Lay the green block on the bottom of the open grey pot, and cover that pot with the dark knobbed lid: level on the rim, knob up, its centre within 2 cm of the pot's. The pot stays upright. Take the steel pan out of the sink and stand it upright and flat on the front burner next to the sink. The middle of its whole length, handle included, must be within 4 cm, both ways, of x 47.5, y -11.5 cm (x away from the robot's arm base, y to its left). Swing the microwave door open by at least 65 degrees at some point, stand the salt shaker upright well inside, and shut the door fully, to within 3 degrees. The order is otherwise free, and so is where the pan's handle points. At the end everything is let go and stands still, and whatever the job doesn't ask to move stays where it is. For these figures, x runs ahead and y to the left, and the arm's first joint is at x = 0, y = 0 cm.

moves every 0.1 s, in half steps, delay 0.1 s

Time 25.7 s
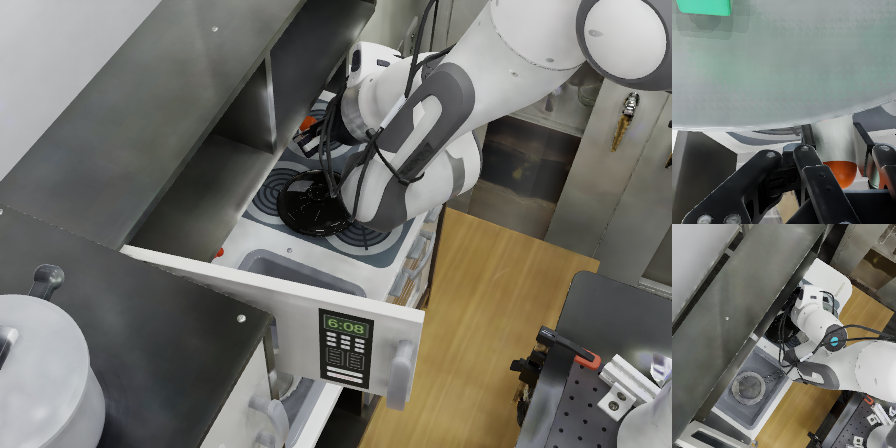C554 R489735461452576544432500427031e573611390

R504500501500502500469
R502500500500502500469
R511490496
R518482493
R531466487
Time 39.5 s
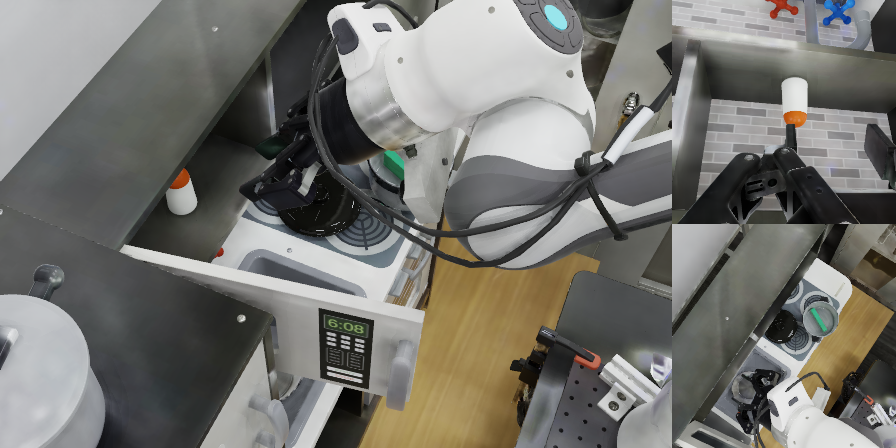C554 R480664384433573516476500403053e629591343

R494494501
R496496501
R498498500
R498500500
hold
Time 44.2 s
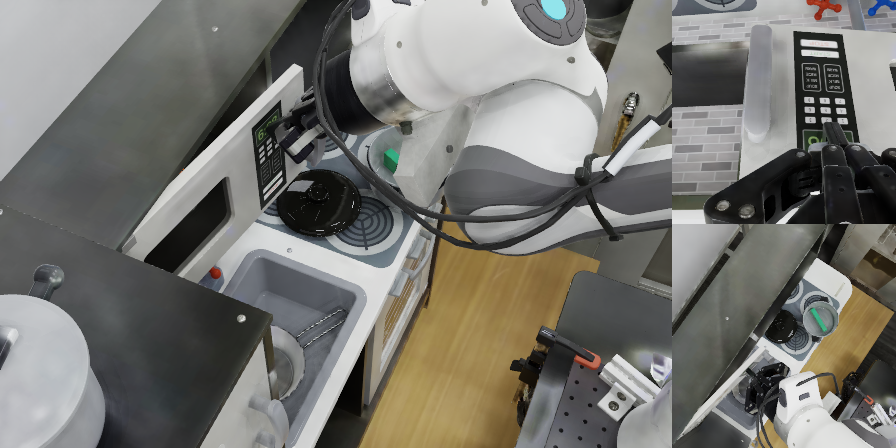C554 R484660395441574531453499412000e627591333

R470498519502488498500
R472498517500490498500
R475498516500492500500
R477498514500494500500
R479498514
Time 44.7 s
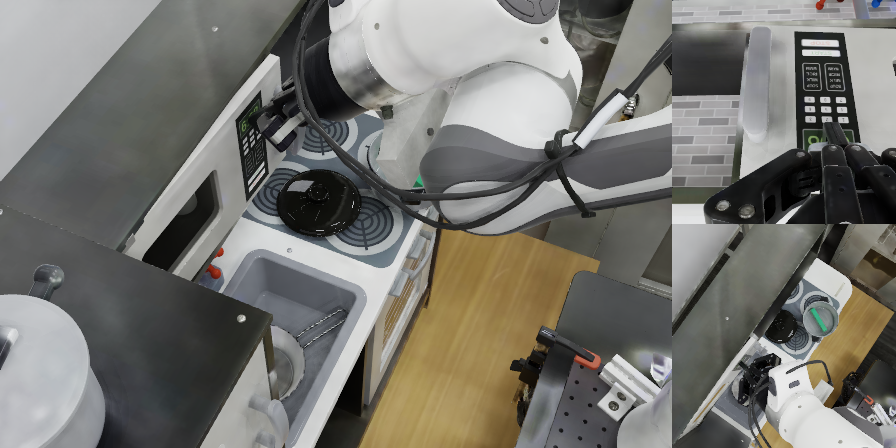C554 R480659397440575529456500410000e623590337

R479498512
R479498512
R484498509
R490498508
R495498505
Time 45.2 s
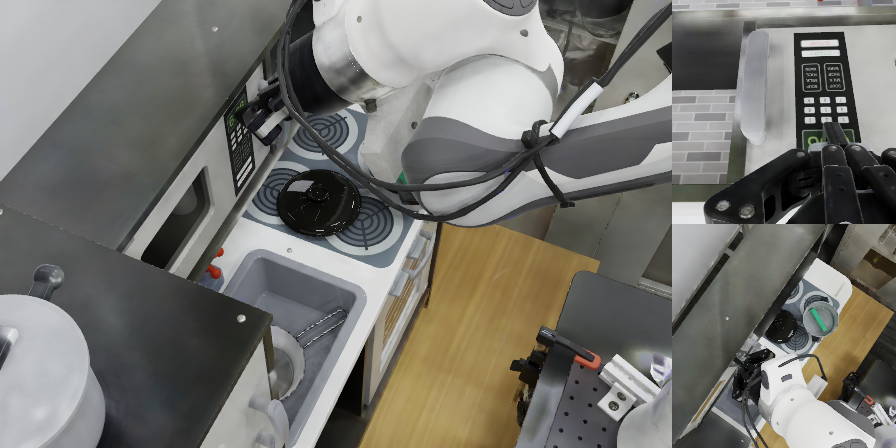C554 R477660399440575529457500410000e620589338

R497498506
R497498506
R497498506
R497498506
R497498504
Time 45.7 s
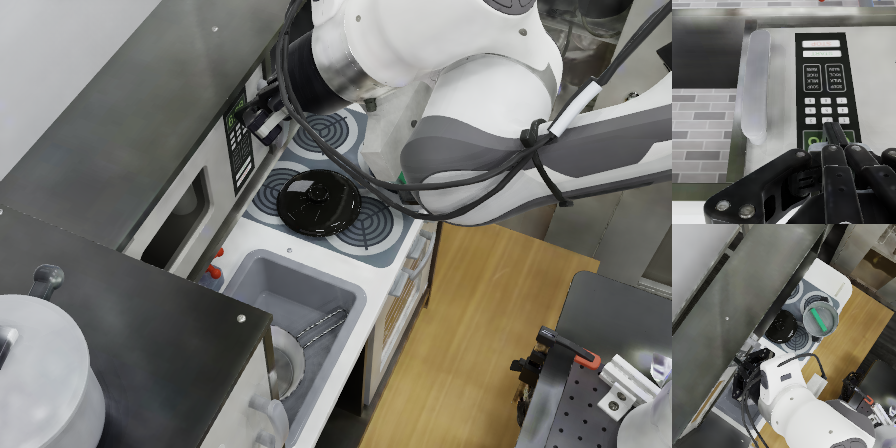C554 R476660399440575529458501409000e620589339

R497498504
R497498504
R497498504
R509500498
R522500492
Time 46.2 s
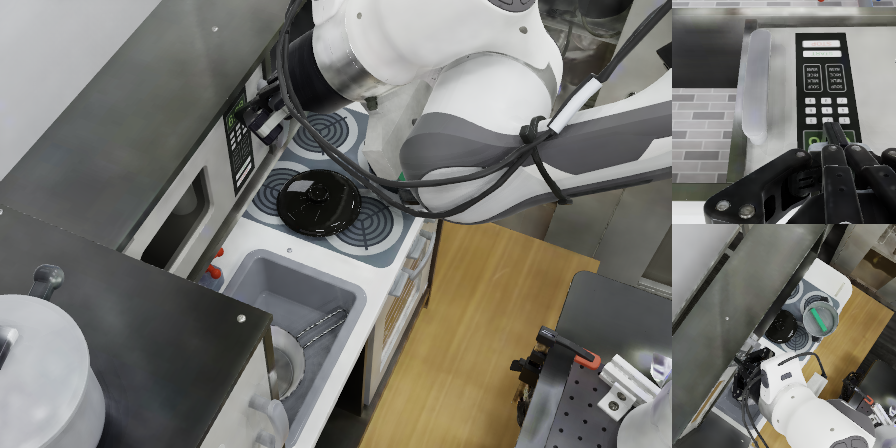C554 R477660399440575528458501409000e620589339

R550512485
R575524479
R597562491496504491500
R614590501491508484500
R614614519489512480514
R608628534488514475505
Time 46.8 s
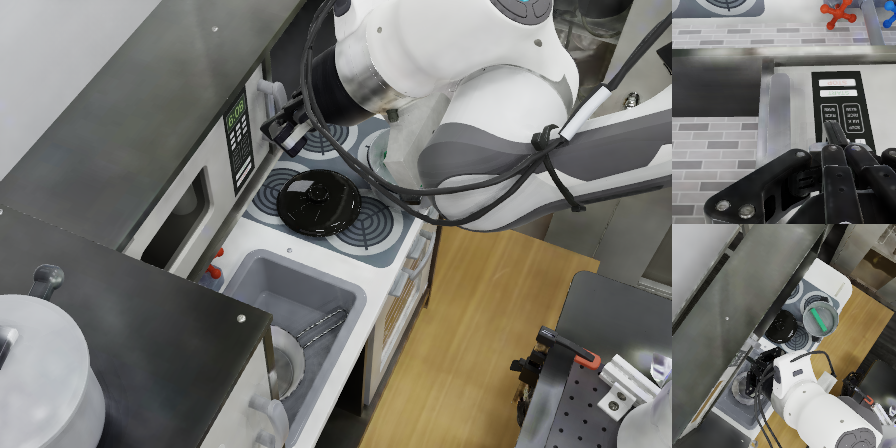C554 R486671402445579527456500410001e621589340

R593636550486514475534
R577642559487514473523
R550648568487514473540
R531650577486514475538
R509644581488512477525
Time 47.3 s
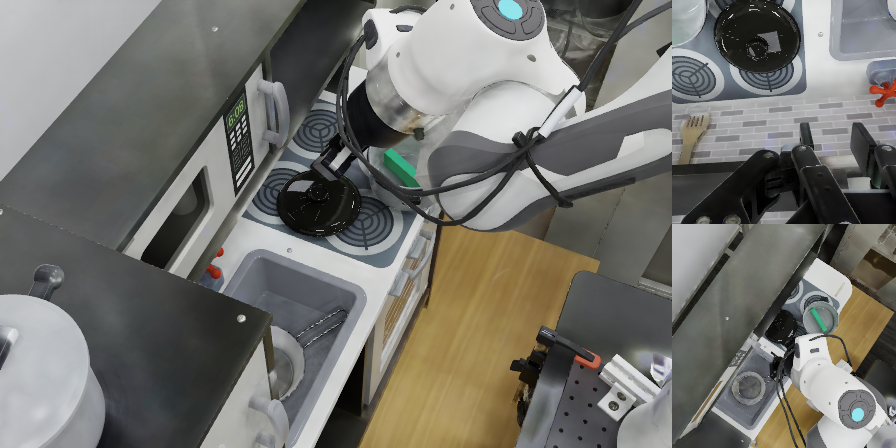C554 R498693412458587525448500414039e614588344

R494636588488510479513
R485618581489510484500
R483600572490508486500
R484572552494506491500
R488548534495504493500
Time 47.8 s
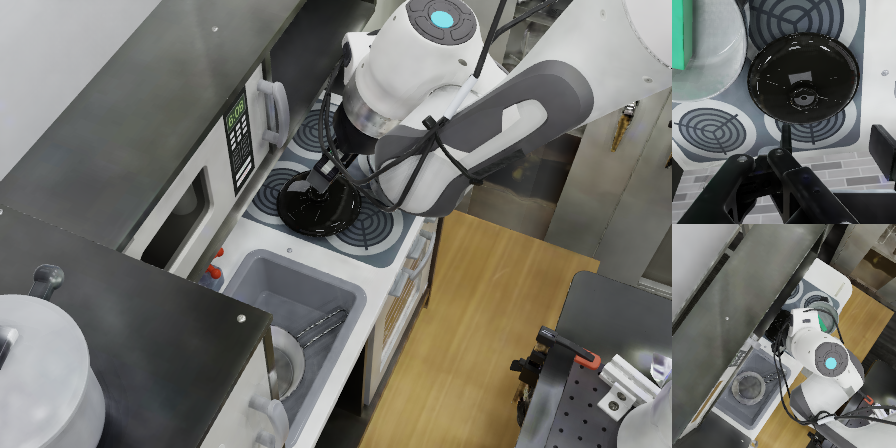C554 R498718429471593521443501418058e592591358

R495522515
R500504502
R505494493
R508490489
R510492488
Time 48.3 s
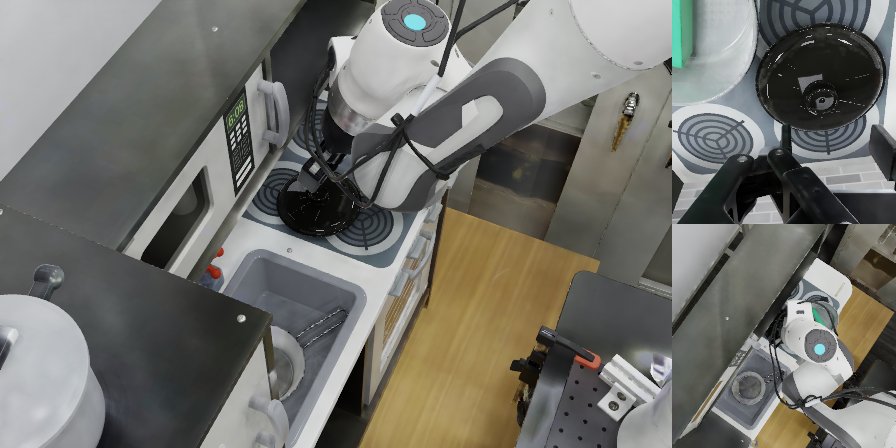C554 R496722432473594521442502418058e585593363

R510492488
R510492488
R510492488
R510492488
R510492488
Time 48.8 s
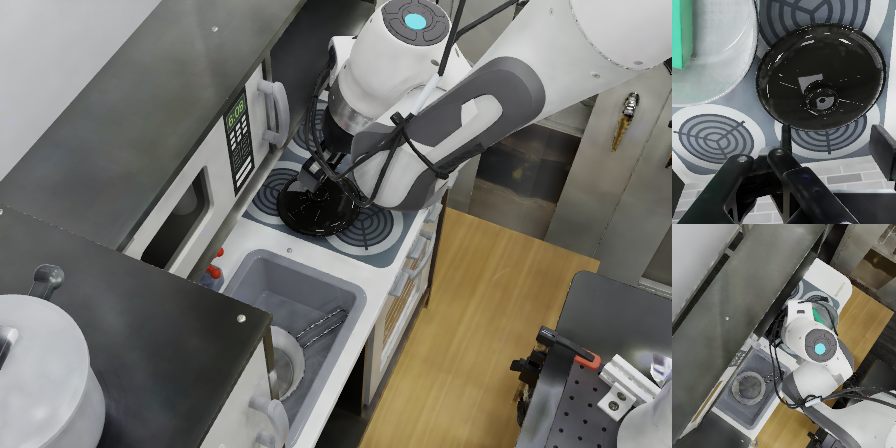C554 R496722432473594521442501419058e585593363

R510492488
R510494490
R507496493
R505500497
hold
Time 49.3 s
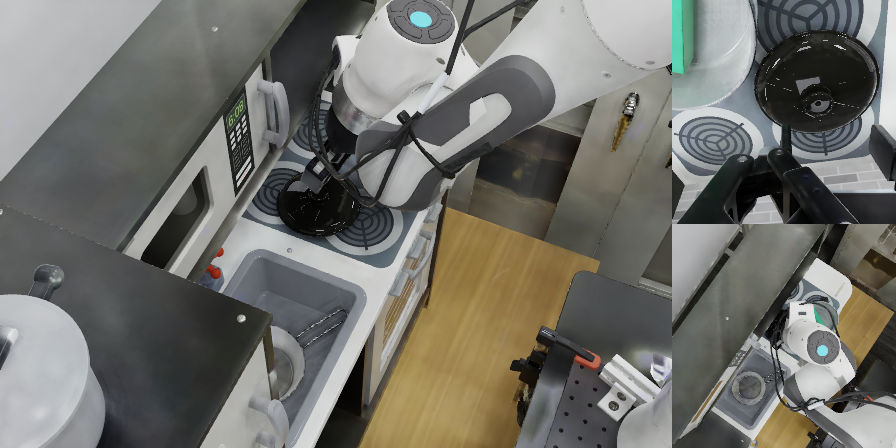C554 R497720430473594520442501419058e587592362

hold
R497502504
R495502503
R495502503
R495502503
R495502503
R495502503
R495502503
R495502503
R495502503
R491518506
R484532511
R479552516
R472566521
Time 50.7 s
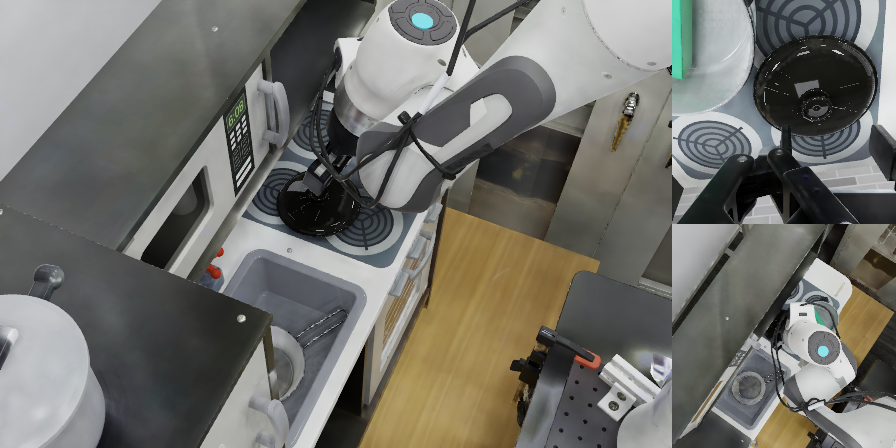C554 R497722430473594519442500419058e586593362

R471568525
R471566525
R475556524502500500494
R478548522504500503494
R483532517504500503487
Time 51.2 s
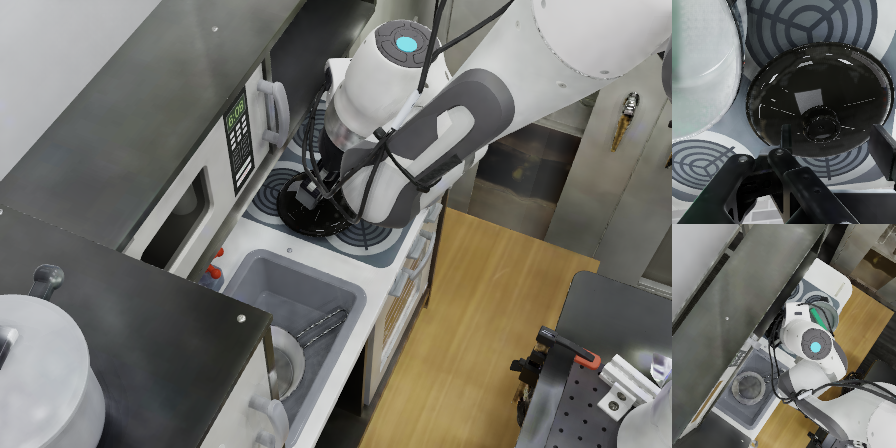C554 R495732432474595519442500419055e579596367

R485522514504500503492
R488512512502500502493
R490506510
R490506510
R492506511
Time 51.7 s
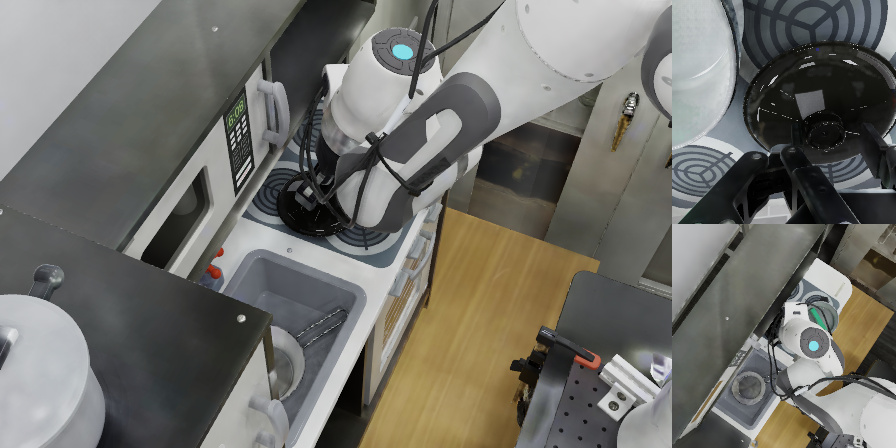C554 R494734432473594519442500419045e576598369

R492508509
R493508507
R495506503
R498504502
R500500500500500500460
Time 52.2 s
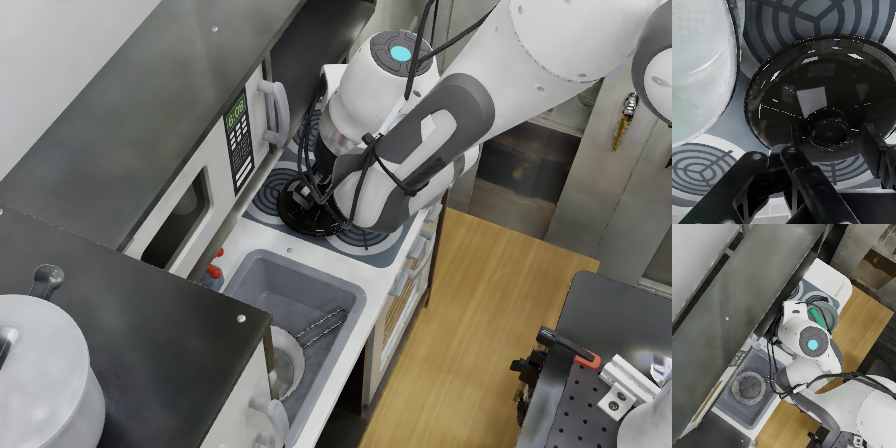C554 R493735434473594520442500419045e575599370

R502496500500500500460
R502496498500500500460
R505500495500500498471
R505500495500500498471
R505500495500500498471
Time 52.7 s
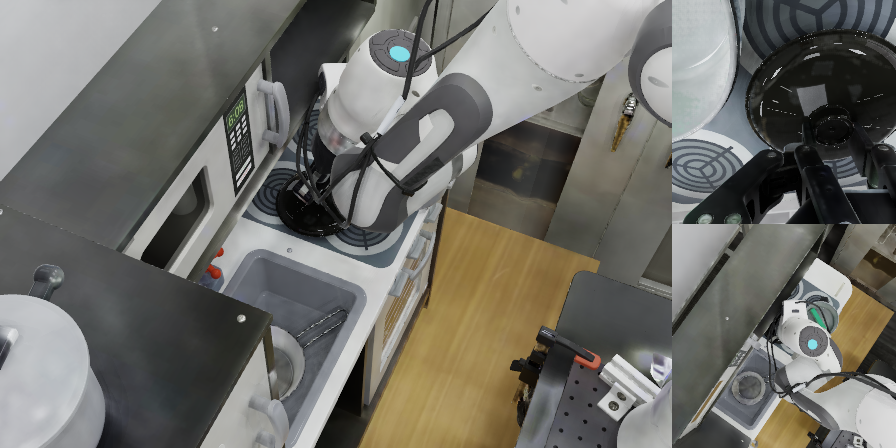C554 R492735434472594520442500419030e575599370

R505490485
R505482474502500502490
R505466460503500505490
R507452448504500509490
R509438441504502511490
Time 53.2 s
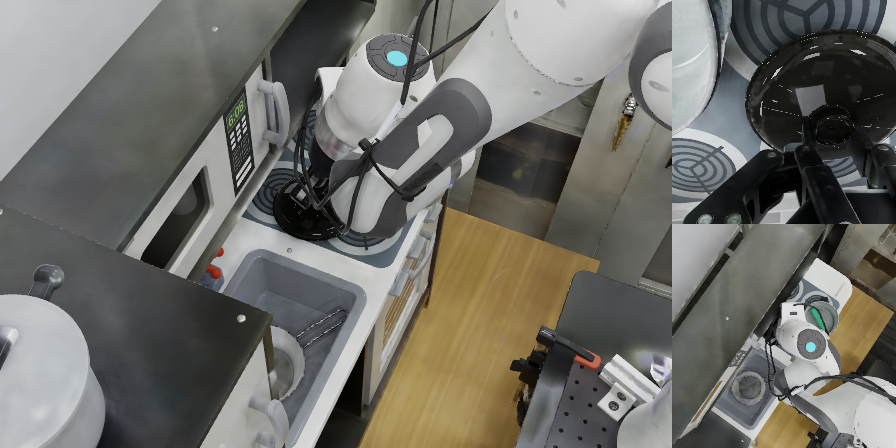C554 R491735432471594520443501418030e575599368

R512428435506502511490
R517420438506504511490
R522416445506504513490
R539408475503510507490
R556402504498516498490
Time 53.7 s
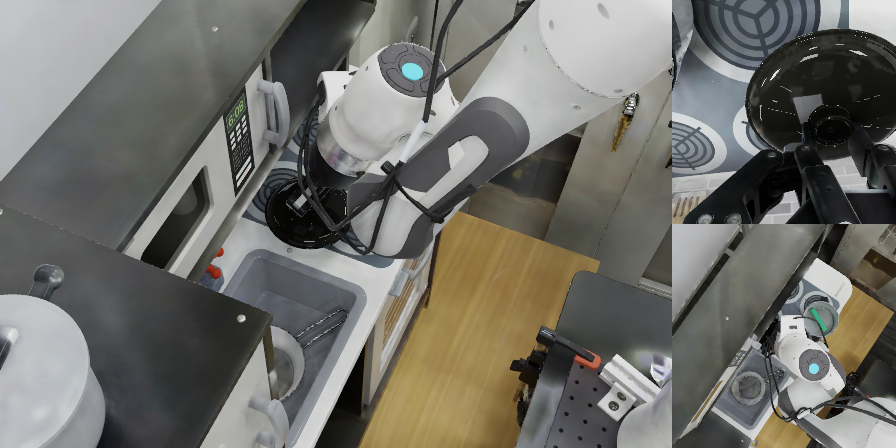C554 R490725423466591523443500418030e582594362

R588402543494524491490
R610404567490526486490
R630426579494528491490
R639448585497528495490
R633474573498524498490
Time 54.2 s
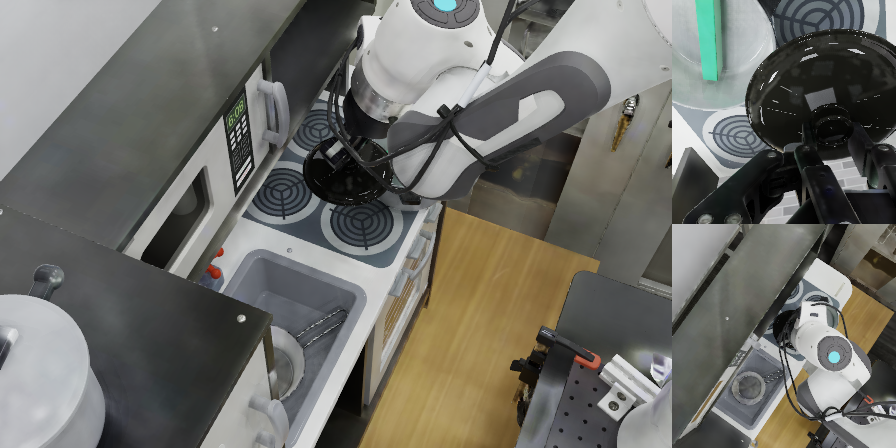C554 R508711436475594524431500428030e597590358

R624494555498520498490
R594500530500512498490
R570498515500506500490
R542490502
R525484495
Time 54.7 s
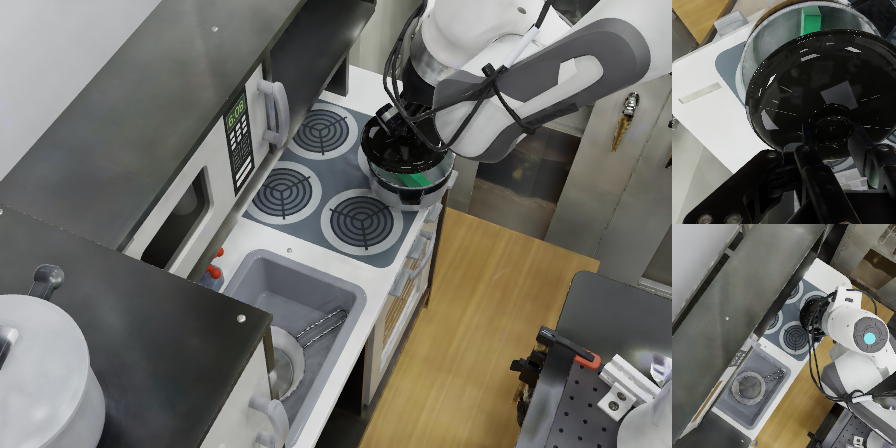C554 R524713445480595525424501435030e603589358

R516482491
R512482490
R512482490
R512482490
R512484490
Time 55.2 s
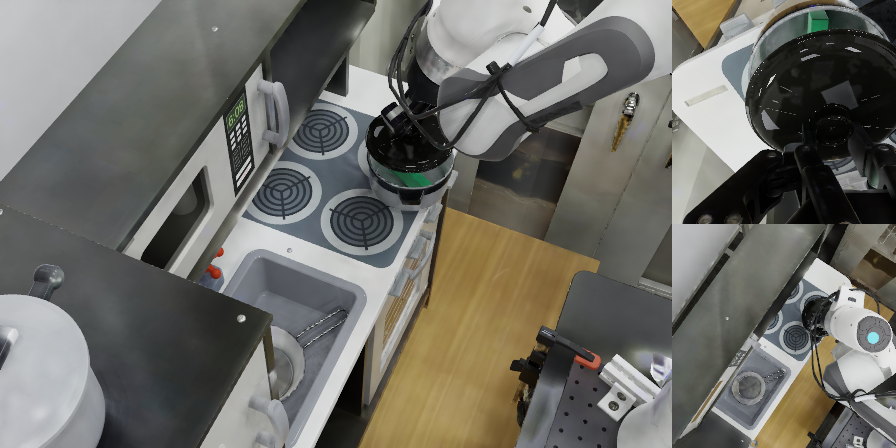C554 R525712445479595525424501435030e604589358

R509488494
R507494495
hold
hold
R497504506
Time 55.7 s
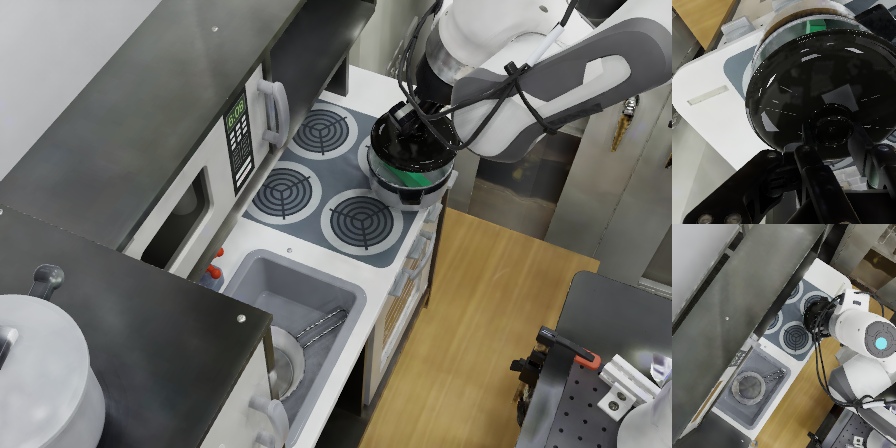C554 R526710443478594526424500434030e607588356

R497504506
R497504506
R497504506
R497504506
R497504506
R497504506
R497504506
R497504506
R497504506
R497504506
R495502505
R495500505
R495500505
R497500504
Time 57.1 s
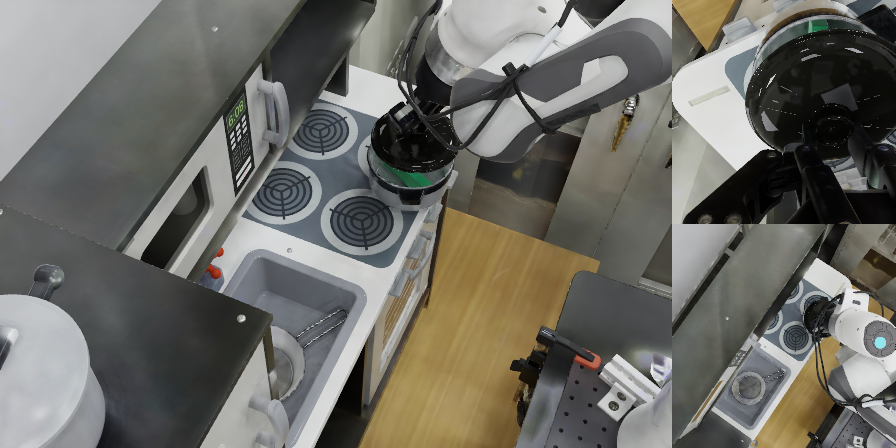C554 R526710444478594526424500435030e607589356

hold
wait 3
R496510501
R495522505
R493532507
R493538507
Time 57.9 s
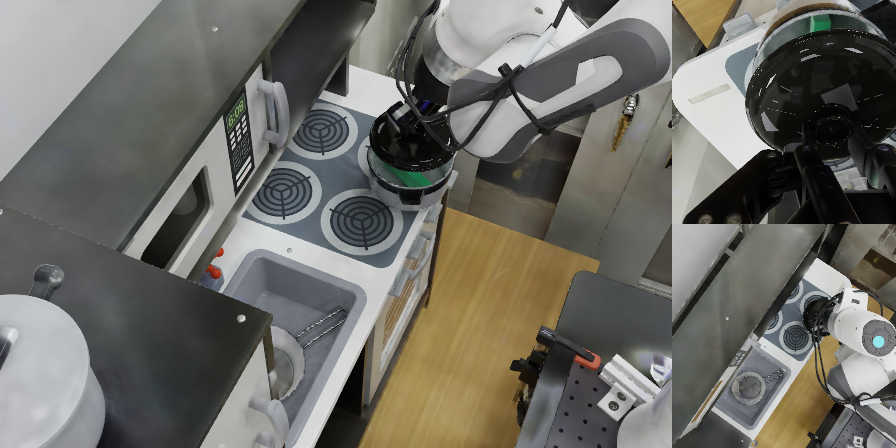C554 R526712445478594527424501435030e605589357

R493536505
R493532503
R494526501
R494522501
R496514499
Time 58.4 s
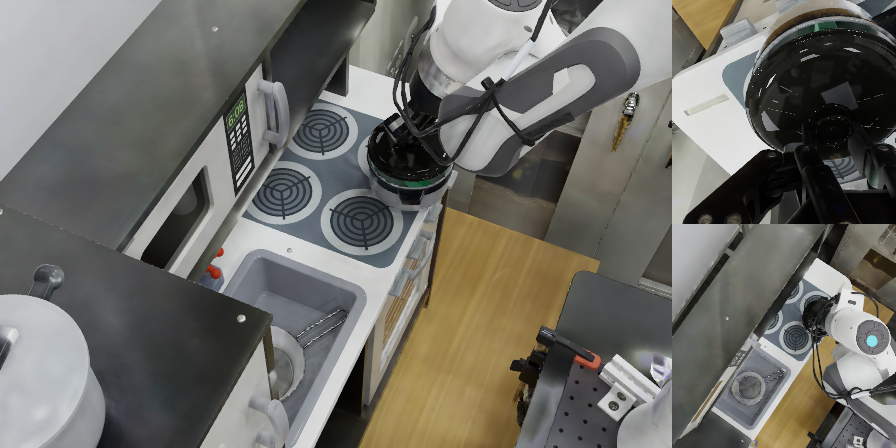C554 R525718446479594527423501436029e600590360

R496508499
hold
hold
R498500500498498502527
R498500498498498502527
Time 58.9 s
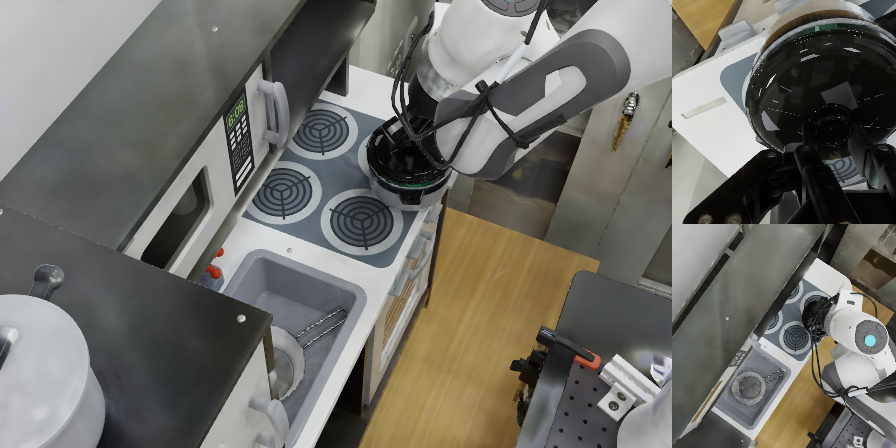C554 R525719446479594527423501436029e598590361

R498500500500498500527
R500500500500498500518
R502500498500500500506
R502502500
R505488497
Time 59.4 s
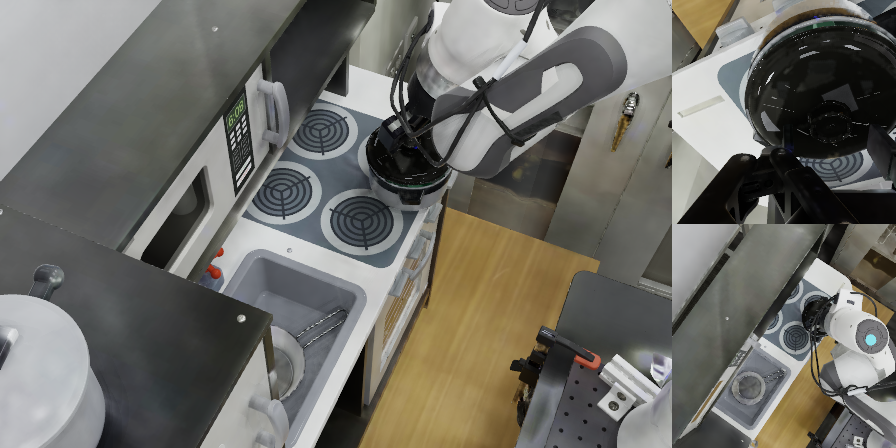C554 R525719446478594526424501435056e598590360

R508474491
R501456472498498500500
R497440451498494500500
R475446412496490499500
R455456378494484501500
R446474350491480502500
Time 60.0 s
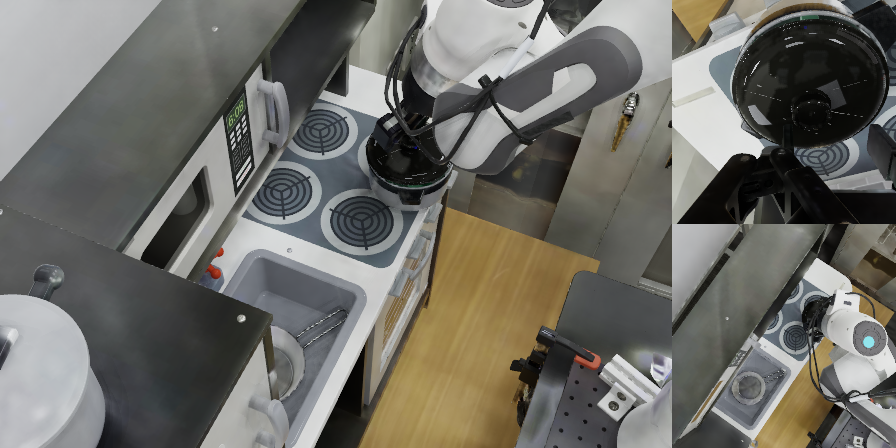C554 R520714440477594524428500431056e602589358

R449488334491478502500
R460494328495478505489
R471494326497480508489
R469508338498480512483
R463524349498482512493
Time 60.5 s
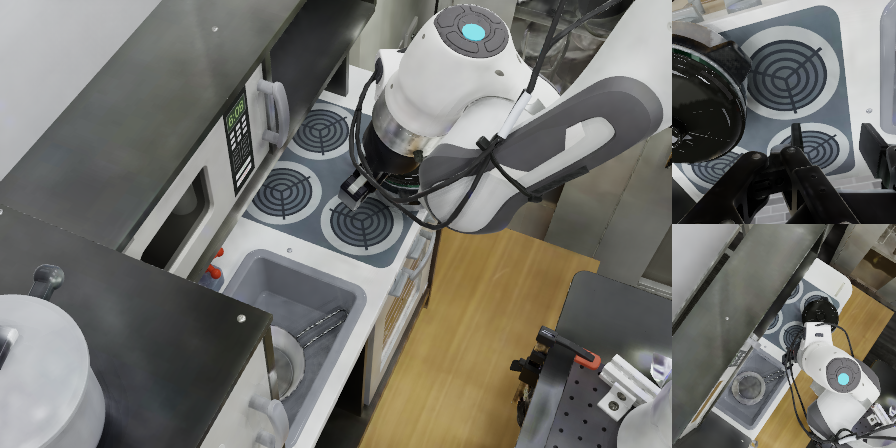C554 R507715412472594517440497420045e603588353

R454548372495484507493
R443568392490486500500
R434586419491486496500
R423600441491486492500
R423596464496488491500
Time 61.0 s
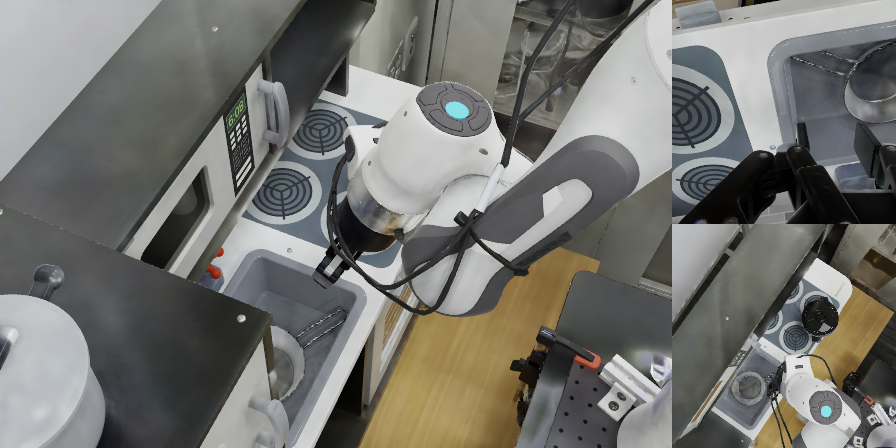C554 R498724391468594509449490415038e597589352

R425590476498490491500
R438570483499492494500
R452550485498494498500
R471526493
R486508499
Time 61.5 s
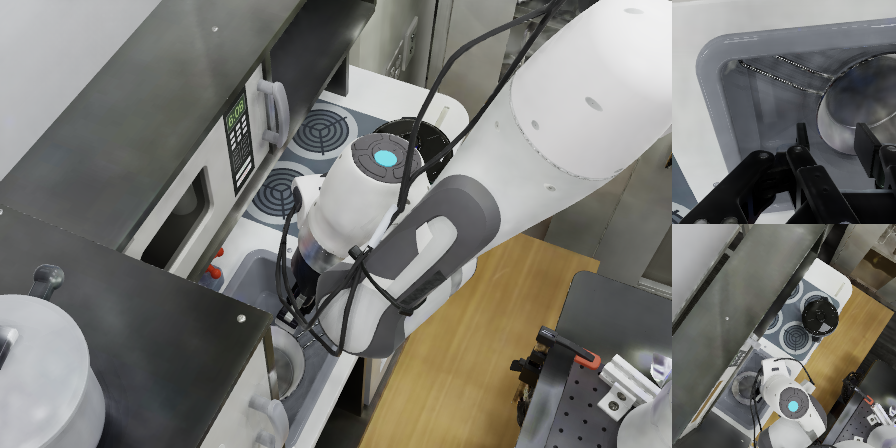C554 R486739385472596505454491412038e575595352

R495496503
R497492504
R498492500
R498492498
R498492498
